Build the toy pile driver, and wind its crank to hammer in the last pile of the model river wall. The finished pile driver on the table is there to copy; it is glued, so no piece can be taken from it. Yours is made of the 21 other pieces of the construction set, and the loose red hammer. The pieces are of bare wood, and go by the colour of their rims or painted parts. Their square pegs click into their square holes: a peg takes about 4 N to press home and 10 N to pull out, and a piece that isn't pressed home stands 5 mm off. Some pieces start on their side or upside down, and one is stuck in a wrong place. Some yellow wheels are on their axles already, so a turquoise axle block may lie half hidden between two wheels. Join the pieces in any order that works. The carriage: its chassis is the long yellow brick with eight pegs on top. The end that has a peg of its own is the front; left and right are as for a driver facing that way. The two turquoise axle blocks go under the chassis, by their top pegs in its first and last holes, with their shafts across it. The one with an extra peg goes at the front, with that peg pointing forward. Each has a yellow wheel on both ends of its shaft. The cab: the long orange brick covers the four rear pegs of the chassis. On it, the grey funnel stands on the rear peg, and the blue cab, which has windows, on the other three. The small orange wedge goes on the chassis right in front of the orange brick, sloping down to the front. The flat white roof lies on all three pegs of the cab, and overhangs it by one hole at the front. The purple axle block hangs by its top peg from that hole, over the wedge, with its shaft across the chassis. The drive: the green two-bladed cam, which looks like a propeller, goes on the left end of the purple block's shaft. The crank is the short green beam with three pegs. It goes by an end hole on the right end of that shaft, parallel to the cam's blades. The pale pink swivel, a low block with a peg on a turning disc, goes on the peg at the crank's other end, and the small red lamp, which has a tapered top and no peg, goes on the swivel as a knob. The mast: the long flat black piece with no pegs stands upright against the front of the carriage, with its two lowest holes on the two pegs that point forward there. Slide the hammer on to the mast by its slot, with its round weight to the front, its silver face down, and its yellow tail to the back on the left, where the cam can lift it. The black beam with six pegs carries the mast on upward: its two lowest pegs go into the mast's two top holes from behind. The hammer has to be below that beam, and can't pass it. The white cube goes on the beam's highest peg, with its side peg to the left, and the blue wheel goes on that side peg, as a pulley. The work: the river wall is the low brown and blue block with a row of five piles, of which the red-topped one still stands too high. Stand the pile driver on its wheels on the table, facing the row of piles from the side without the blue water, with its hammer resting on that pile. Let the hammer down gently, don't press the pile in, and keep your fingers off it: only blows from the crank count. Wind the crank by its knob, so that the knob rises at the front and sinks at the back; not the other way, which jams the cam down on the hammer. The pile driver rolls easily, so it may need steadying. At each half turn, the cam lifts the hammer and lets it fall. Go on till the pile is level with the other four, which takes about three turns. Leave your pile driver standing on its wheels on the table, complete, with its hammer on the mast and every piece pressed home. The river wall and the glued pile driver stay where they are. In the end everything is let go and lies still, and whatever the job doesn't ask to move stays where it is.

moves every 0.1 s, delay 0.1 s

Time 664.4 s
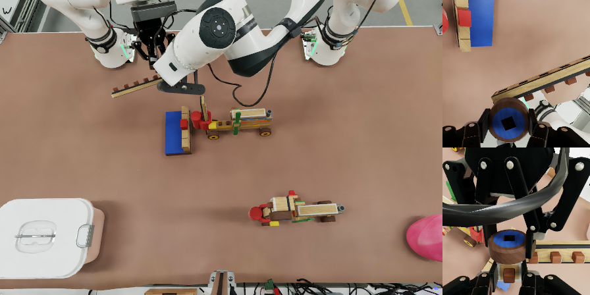C569 R444650379514579440420473447032e379593523 L447647376450578539413454480052e579586419

R505494498 L505496500
R505495499 L505497500
R505495499 L505497501
R505495499 L505497501
R505495499 L505497501
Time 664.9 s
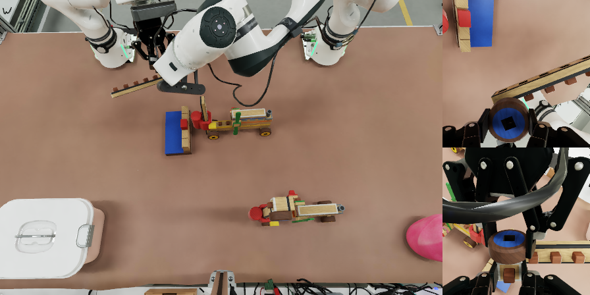C569 R444650379514578439420473447032e379593523 L447647375450577538414454480052e579586419

R505496499 L505498501
R504497500 L504499502
R504498501 L504500502
R503499501 L503501503
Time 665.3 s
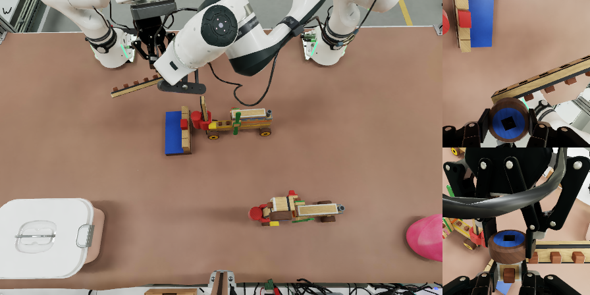C569 R444649378515578439420473447032e379592523 L448646375450578538414454480052e579586419

R503499501 L503501503
R502499501 L502502503
R502500501 L502502503
L502502503
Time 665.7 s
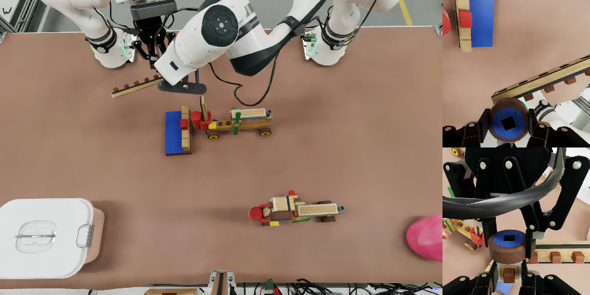C569 R445649378516578439420474447032e379592523 L448646375450578538413454480052e580586419

L501502503
L501501503
L501502503
L501502503
R503495500499499500490 L499507509
R506490500498499500490 L498512514502502500490
R510484499497498499490 L494521522503503499490
R513478497496498498490 L491529529504504498490
R513477495495498498490 L490528528503504498490
R513475495494498497490 L491526528504504498490
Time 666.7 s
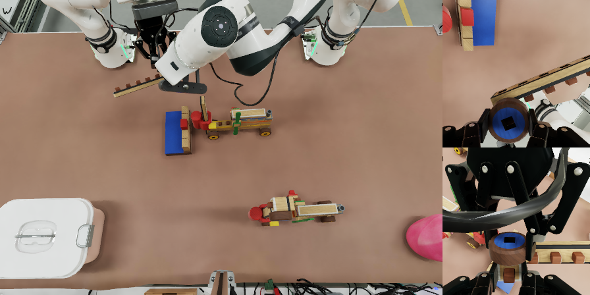C569 R445649379515579440420475446032e379592523 L448647376451578539413455480052e580586419

R512473494493498497490 L492525528504504498490
R512473493493498497490 L492524526504504498490
R512473492493498497490 L491524525503504499490
R509477492493499497490 L493517519502503499490
R507481493494499498490 L494512514502502500490
R505484493495499498490 L495509510501502500490
R503486493495500499490 L496505507501501501490
R502488493496500499490 L497503505
R501490494496500499490 L498501503500500501490
R500492494496500499490 L498500501
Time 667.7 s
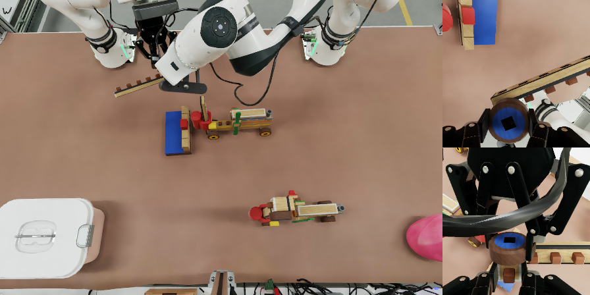C569 R446650380515579441420475445032e378592523 L449647377451578539413455480052e580586419

R499494494497500500490 L499498499499500502490
R498497495 L499497497
R497499496 L499496496
R496500496 L499497497
